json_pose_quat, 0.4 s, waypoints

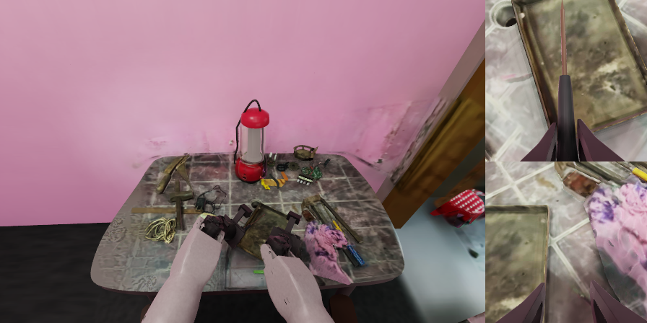R 595 -110 90, 59 -36 -72, -52 -86 0, 39. L 617 64 84, 40 -44 -81, -74 -67 0, 18. Base. Camera 158 61 896, 72 0 -69, 0 -100 1
{"right": {"position": [0.595, -0.110, 0.090], "rotation": [0.099, 0.894, -0.250, 0.358], "gripper": 0.039}, "left": {"position": [0.617, 0.064, 0.084], "rotation": [0.128, 0.868, -0.387, 0.285], "gripper": 0.018}, "base": [0.000, 0.000, 0.000]}

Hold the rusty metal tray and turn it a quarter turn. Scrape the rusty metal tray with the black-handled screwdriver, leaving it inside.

{"right": {"position": [0.579, -0.146, 0.107], "gripper": 0.050}, "left": {"position": [0.628, 0.023, 0.072], "rotation": [0.124, 0.869, -0.386, 0.283], "gripper": 0.000}, "base": [0.000, 0.000, 0.001]}
